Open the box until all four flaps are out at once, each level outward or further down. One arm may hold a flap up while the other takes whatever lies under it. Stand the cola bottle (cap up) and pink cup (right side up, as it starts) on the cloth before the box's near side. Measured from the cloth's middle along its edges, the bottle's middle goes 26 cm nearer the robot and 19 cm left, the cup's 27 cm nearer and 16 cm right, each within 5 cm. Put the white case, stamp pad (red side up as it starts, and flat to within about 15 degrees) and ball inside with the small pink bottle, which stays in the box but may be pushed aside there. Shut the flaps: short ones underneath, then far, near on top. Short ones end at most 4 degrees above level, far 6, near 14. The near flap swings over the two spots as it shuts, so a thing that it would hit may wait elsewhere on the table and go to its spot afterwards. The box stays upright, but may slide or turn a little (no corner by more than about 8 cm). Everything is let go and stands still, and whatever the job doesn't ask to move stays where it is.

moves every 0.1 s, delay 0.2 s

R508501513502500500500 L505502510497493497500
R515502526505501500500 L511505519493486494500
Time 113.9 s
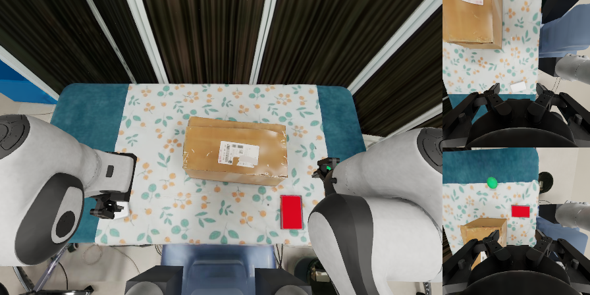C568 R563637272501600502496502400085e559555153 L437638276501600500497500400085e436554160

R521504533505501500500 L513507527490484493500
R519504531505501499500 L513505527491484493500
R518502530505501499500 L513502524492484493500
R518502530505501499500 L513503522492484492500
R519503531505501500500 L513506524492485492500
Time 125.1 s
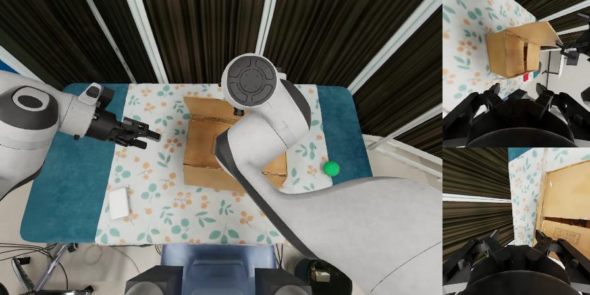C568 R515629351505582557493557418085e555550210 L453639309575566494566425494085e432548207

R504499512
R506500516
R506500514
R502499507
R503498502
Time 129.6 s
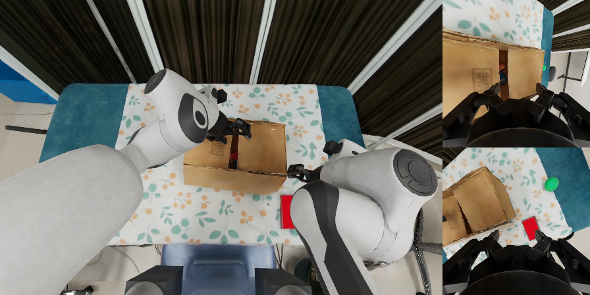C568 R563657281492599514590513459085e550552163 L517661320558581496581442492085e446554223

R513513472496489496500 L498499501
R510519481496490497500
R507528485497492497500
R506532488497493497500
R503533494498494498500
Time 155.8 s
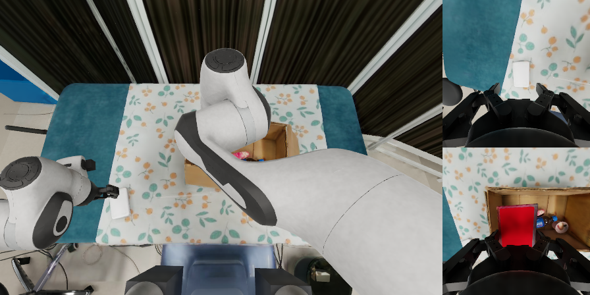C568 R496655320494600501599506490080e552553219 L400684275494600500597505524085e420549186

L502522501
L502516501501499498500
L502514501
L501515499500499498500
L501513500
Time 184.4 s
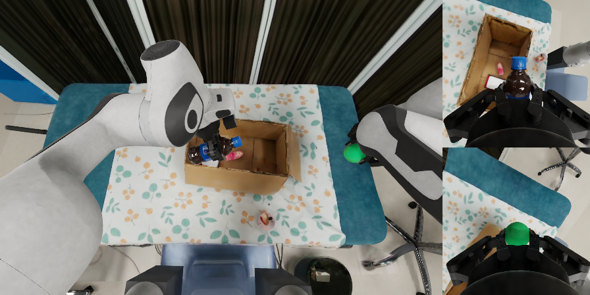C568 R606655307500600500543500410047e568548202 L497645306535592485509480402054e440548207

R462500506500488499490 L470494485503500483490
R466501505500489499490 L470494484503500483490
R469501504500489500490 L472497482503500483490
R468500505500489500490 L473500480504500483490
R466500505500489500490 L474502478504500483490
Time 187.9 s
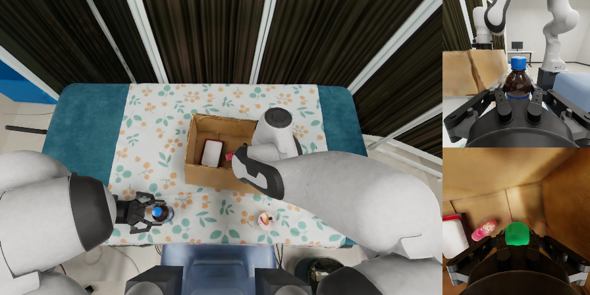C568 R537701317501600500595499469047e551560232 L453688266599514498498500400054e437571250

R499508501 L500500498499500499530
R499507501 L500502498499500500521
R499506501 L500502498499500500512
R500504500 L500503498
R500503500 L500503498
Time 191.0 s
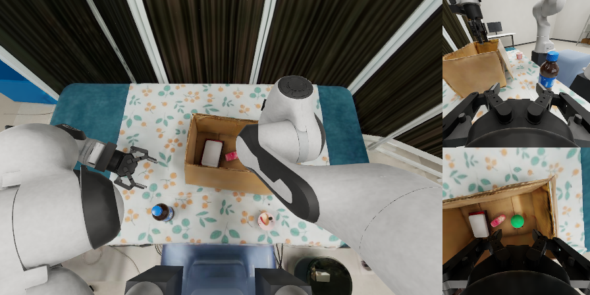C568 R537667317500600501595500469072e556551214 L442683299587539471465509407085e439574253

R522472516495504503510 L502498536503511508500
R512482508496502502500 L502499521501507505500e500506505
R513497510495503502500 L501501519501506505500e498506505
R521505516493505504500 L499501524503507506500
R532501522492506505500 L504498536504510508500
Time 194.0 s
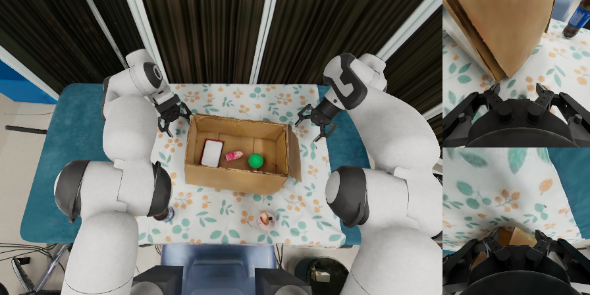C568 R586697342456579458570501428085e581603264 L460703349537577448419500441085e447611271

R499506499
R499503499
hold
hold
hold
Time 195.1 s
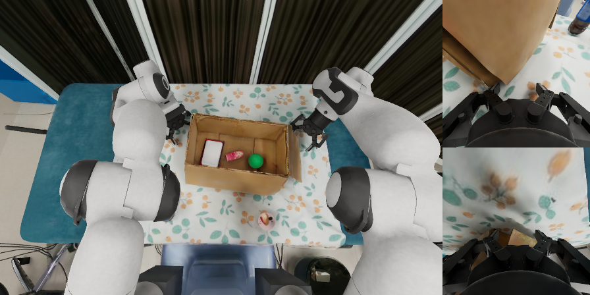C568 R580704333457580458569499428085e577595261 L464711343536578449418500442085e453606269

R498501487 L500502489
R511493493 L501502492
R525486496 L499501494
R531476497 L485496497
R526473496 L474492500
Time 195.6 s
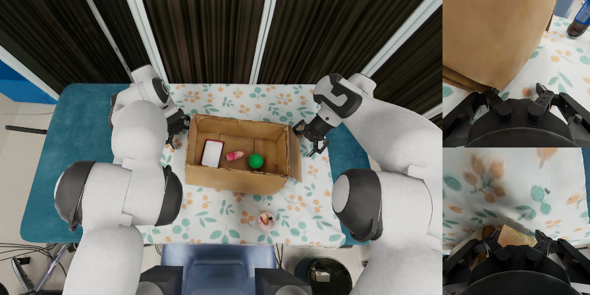C568 R585702328457580458569500428085e578589258 L463710338537578449419500442085e454601267

R522473497 L467489503
R515482498 L478492502
R513479498 L486492502
R511474497 L488491501
R513464497 L482487502
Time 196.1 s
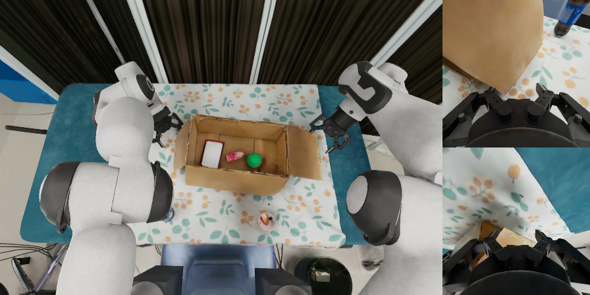C568 R595690327456580458569500428085e582586255 L451706339537578449419501442085e450600268

R510474498 L486490501
R504478498 L488489501
R500474498 L488487501
R500462499 L483482501499500500500e485494500
R501472499 L487487501e486496500
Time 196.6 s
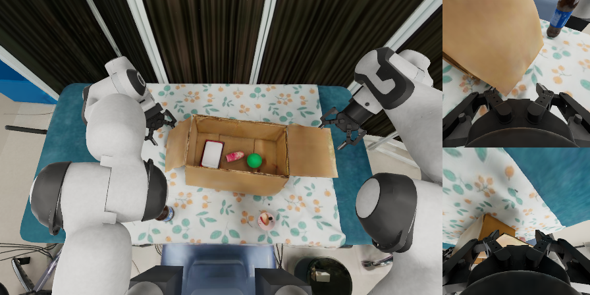C568 R598675327456580458569500428085e582582252 L444700340537578449419500442085e446598267

R494470499 L483475502498499500500
R486459499 L478460503498498500500
R475447501 L479442503
R471454501 L485439502499498499500
R475479501 L500455500
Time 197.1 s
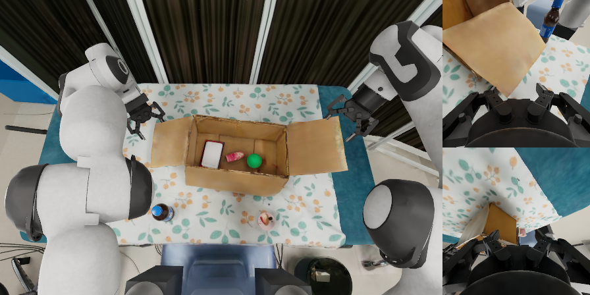C568 R593652327457580458569500428085e580576248 L434682341540577450421501439085e441594266

R481490501 L506466500
R484490501 L507470500
R488491500 L503476500
R486492500 L508477499
R484494500 L515477498
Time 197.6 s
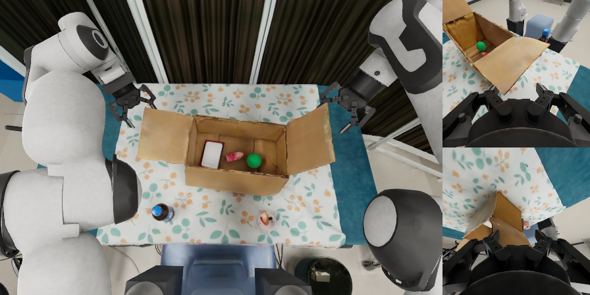C568 R582644328457580458569500428085e576571245 L435662341540577450421501439085e439587262

R480492501 L521470498e499489493
R486494501 L514477499e497492495
R481497502 L513484499
R473498502 L520485498
R464497503 L531478498
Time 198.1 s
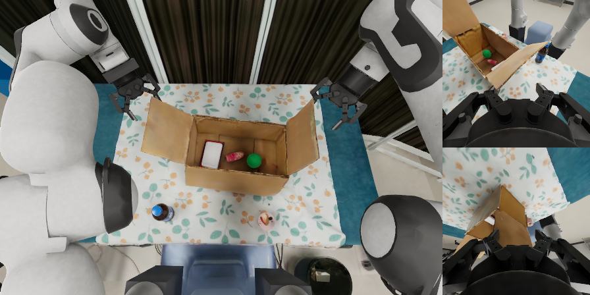C568 R574641328456579458569500428085e573569244 L443651340540576449421501439085e440582259

R478497501 L520484498
R481504502 L518492498
R476509502 L523495498
R465511503 L535490497
R468512503 L536492497
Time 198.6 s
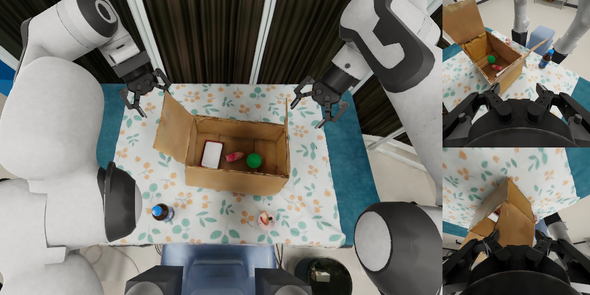C568 R559642330456579458569500428085e569568243 L456644339540576449421501439085e443579257

R477513502 L533499496
R480516502 L532504497
R500512508500502500500 L533508497
R522507515501504499500 L532510497
R538504517501505499500 L530514496
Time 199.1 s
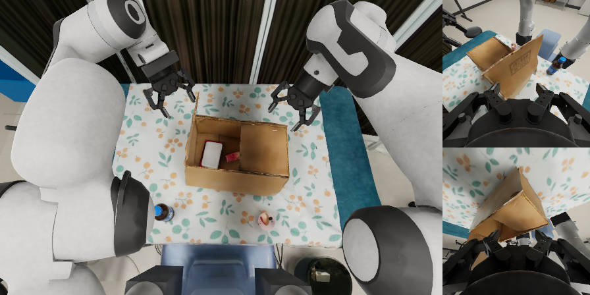C568 R547649331457580458569499428085e567569244 L475643338539576449421500439085e449577254

R534504515500503500500 L523512497
R526506516500502499500 L517510498
R526510518500503499500 L492503498504500503500
R527513517500505499500 L472498496509501507500e492474478
R525515517500505499500 L462493493511502508500e489466470
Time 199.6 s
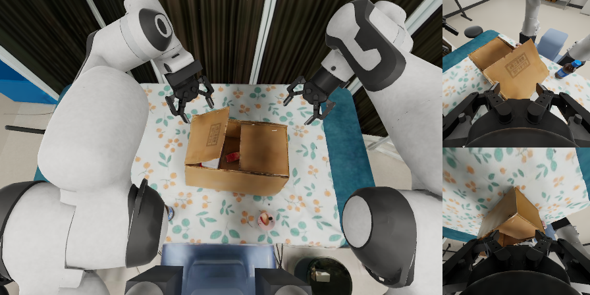C568 R564653340455581463563500422085e572576250 L484649337538578450421500439085e453574251

R513522518500504499500 L466493491511501507500
R502528517500504499500 L467500493511501508500
R497532516500504499500 L468500492511502508500
R496531515501504499500 L468496489511502508500
R495529514501504499500 L467496489511501508500
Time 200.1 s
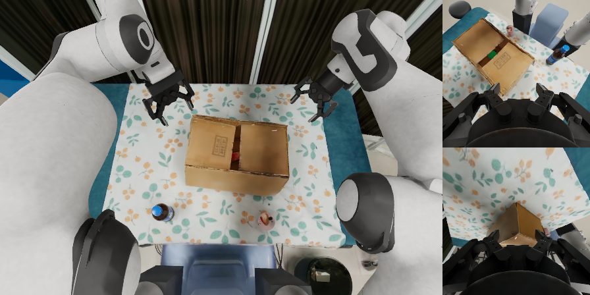C568 R570666349453582467556499417085e575586257 L465646333525591467419501441085e448561237

R493530513500504499500 L468498488511501508500
R492532511500504499500 L469498486511501508500
R494532511501504499500 L469497485511501508500
R494532509501504499500 L470496484511501508500
R494530505500504499500 L475497487509501507500
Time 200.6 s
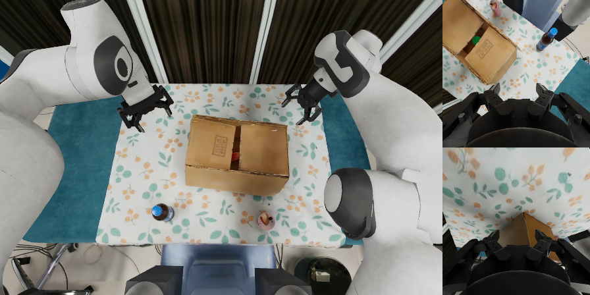C568 R567683355452583472550500413085e574593261 L448644326511598485417501444085e440552219

R494526502500503499500 L482498491507501505500
R496520501 L487498495505500504500
R497515501500502500500 L489498496504500504500
R498513501 L491497496503500503500
R498511501501502500500 L492498498503500502500
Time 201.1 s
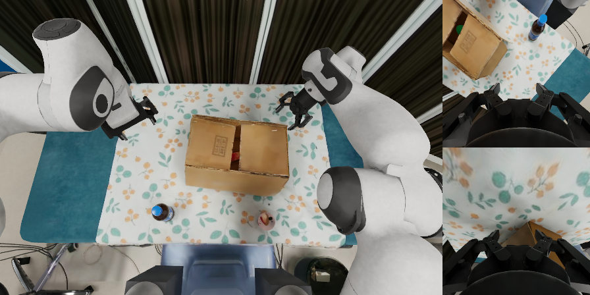C568 R564695356452584474546499411085e573597263 L439644321502600497416500445085e432548207

R498508501 L495498500
R498507499 L498499501
R499506499 L500498502
R499507500500501499500 L499498502
R499508500 L498498502
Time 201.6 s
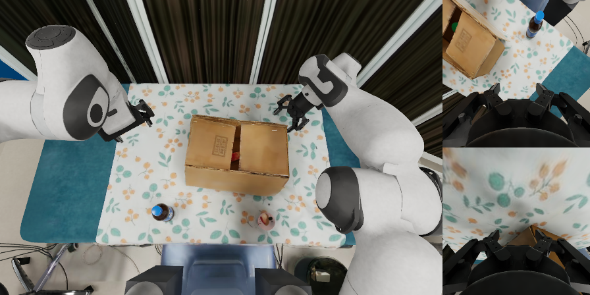C568 R564700356451584476544500410085e573598264 L438643320501600499416500445085e430548204

R498506500 L498498502
R499502500 L499498502
hold
hold
hold
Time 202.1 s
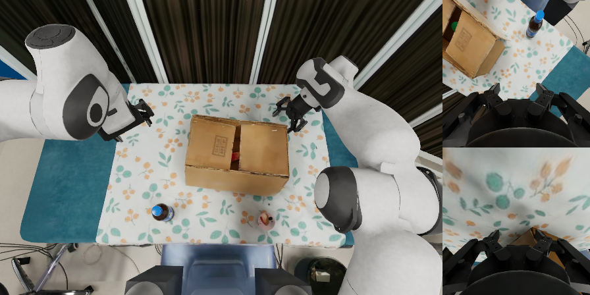C568 R563702356452584476544500410085e573599264 L437643320501600499416500445085e431548204

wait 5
R496509495499501501500
R491518489499502502500
R493516491
R494512493500501501500
R494507494
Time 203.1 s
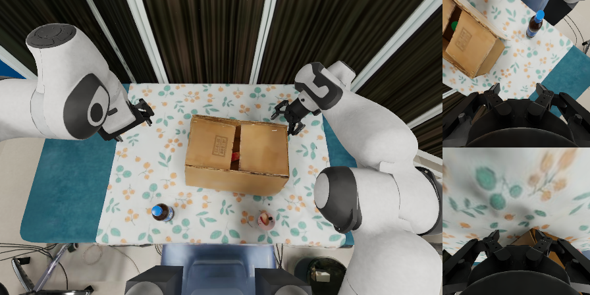C568 R561708353450583476542499409085e573599264 L437643320500600499416500445085e431548204

R494511492500501502500
R494508500
R496501507
R497499509
R497501507
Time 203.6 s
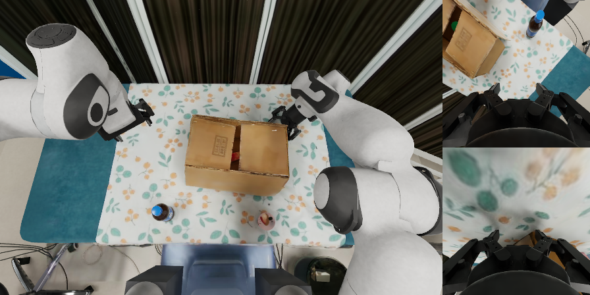C568 R559710352448582477541500409085e572599264 L437643320500600499416500445085e431548204

R496502506
R496500507
R497501505
R498501504
R498501504
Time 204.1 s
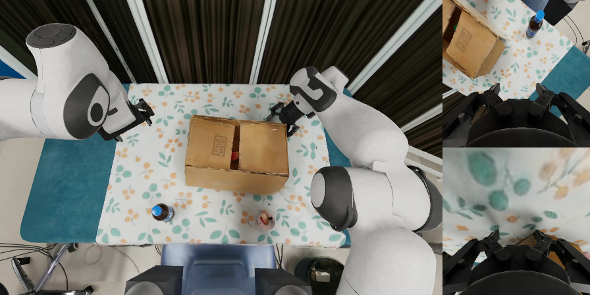C568 R557710355448582477541500409085e572602265 L437643320500600499416500445085e431548204

R499500503
hold
hold
hold
R501496514498505502500
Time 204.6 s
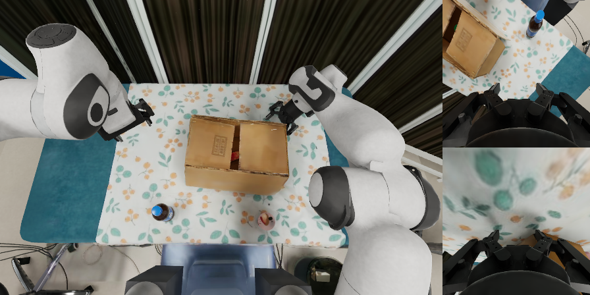C568 R557710356448582477541500409085e573605266 L437643320500600499416500445085e431548204

R501490528498510505500
R502488530499509507500
R504487522498512507500
R503485520498516508500
R504480519499517508500
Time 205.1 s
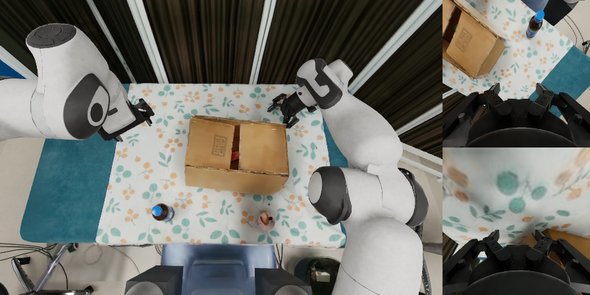C568 R558706366439577483526499403085e576611267 L437643320500600499416500445085e431548204

R505480516500517507500
R503478513500518506500
R502477511500519506500
R504472509501519505500
R505468508501519504500
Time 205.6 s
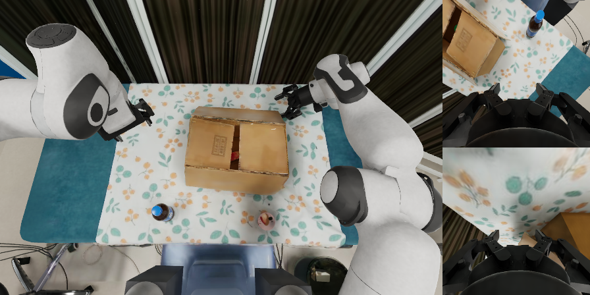C568 R560695375427568505492499400085e580604264 L437643320500600499416500445085e431548204

R505461503501519503500
R504457500501519502500
R503453492501517501500
R502450487500515500500
R498450478500508500500
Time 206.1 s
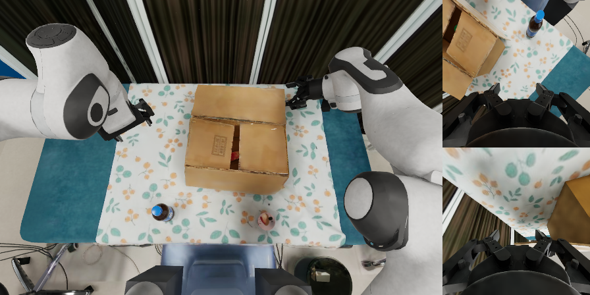C568 R564673378430565532458500409085e579583253 L437643320500600499416500445085e431548204

R494452472
R493460466
R495465461500499500500
R494477461500496500500
R493486464500494500500
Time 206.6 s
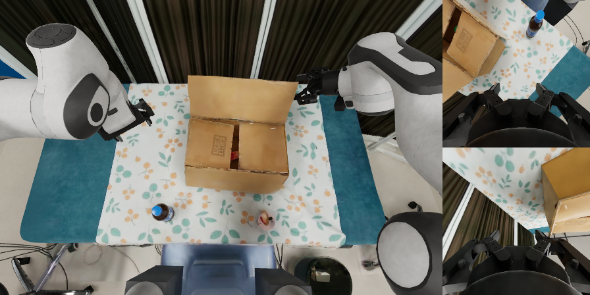C568 R562649363433565536453500412085e574564236 L437643320500600499416500445085e431548204

R494492468499494499500
R494497466499493498500
R492500464499491496500
R493505464498490496500
R494510467499489497500
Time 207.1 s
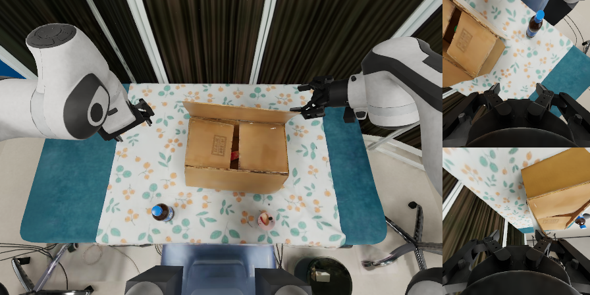C568 R558645345430567526465500406085e571556224 L437643320500600499416500445085e431548204

R494514468500488498500
R495518469499488498500
R505513470499492499500
R515508471500496500500
R520507469501498500500
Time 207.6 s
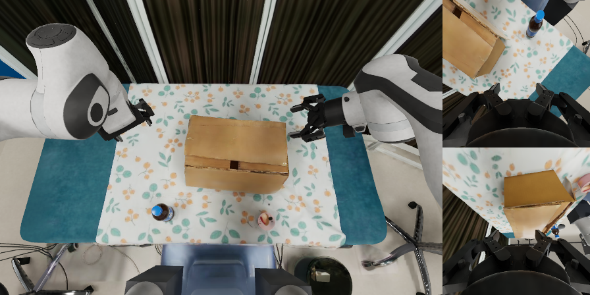C568 R556652329429570510484499401085e570553219 L437643320500600499416500445085e431548204

R516511468500497500500
R512512470500497499500
R513512470500497499500
R511515470501497500500
R507518471500497500500
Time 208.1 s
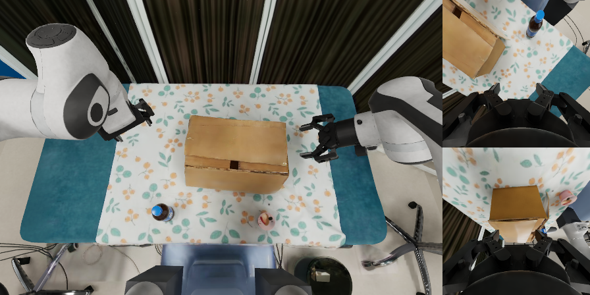C568 R565657313429570507489499401085e571551214 L437643320500600499416500445085e431548204

R506521472500497500500
R504520473501497499500
R502521472501497499500
R501523472500497499500
R501523473500497500500
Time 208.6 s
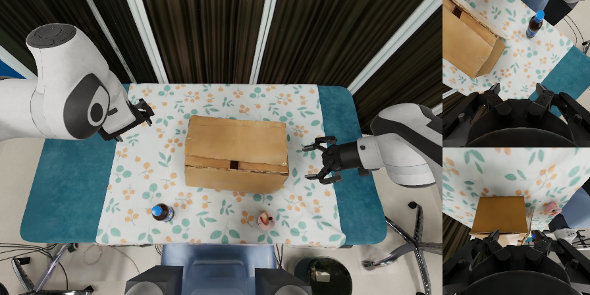C568 R568668299429570503495500400085e571551211 L437643320500600499416500445085e431548204

R503522474500497500500
R502523474500497499500
R501525475500497499500
R499525475501497500500
R500525476501497500500
